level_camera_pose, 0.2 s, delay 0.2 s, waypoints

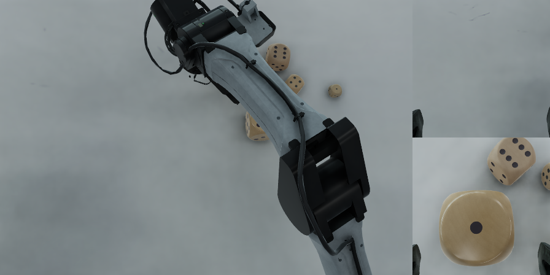R 121 902 419, 37 86 35, 68 1 -73, 93. L -348 662 218, 0 89 46, 100 0 0, 98. Camera 972, 8 95 30, 100 -9 0
R530725355537586535568501427093 L413665305500589546600500500098

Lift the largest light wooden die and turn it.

R533734358535587535569501428092
